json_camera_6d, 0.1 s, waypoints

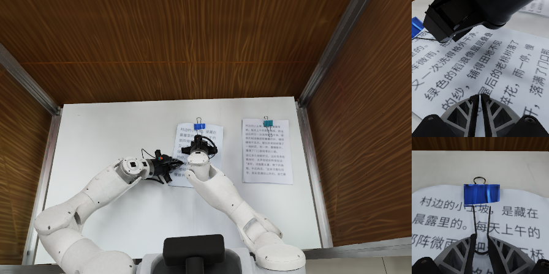R -28 23 1306, -1 -41 91, 100 -2 0, 13. L -112 116 1276, 74 -4 68, 39 84 -37, 3. Camera 1227, -1 -40 -92
{"right": {"position": [-0.028, 0.023, 1.306], "rotation": [-0.019, -0.911, -0.411, 1.000, -0.021, 0.000], "gripper": 0.013}, "left": {"position": [-0.112, 0.116, 1.276], "rotation": [0.553, -0.537, -0.637, 0.391, 0.843, -0.370], "gripper": 0.003}}

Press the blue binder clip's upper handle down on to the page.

{"right": {"position": [-0.027, 0.025, 1.313], "rotation": [-0.022, -0.912, -0.410, 1.000, -0.022, -0.003], "gripper": 0.012}, "left": {"position": [-0.114, 0.118, 1.278], "rotation": [0.558, -0.539, -0.631, 0.393, 0.841, -0.372], "gripper": 0.002}}
